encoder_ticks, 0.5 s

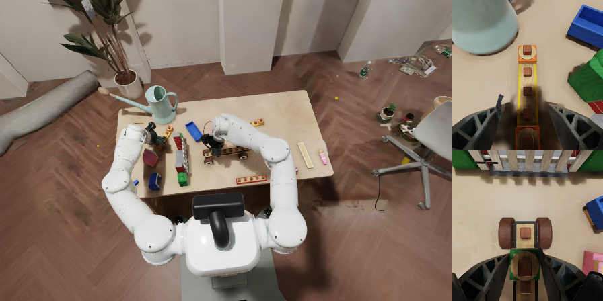R joints -6 -80 -19 -53 38 27 57, 501 28 86, -4 27 -96, 99 11 -1, 31. L joints 20 -49 -2 -41 -59 32 -32, 616 331 62, 44 -25 -86, -48 -88 0, 51. Camera -138 -21 1304, 46 -1 -89, -6 -100 -2
1985,1133,1834,1440,2478,2355,2692,31,2279,1491,2029,1577,1376,2412,1679,51

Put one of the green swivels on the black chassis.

1979,1131,1835,1448,2479,2349,2691,0,2279,1491,2029,1577,1376,2412,1679,51
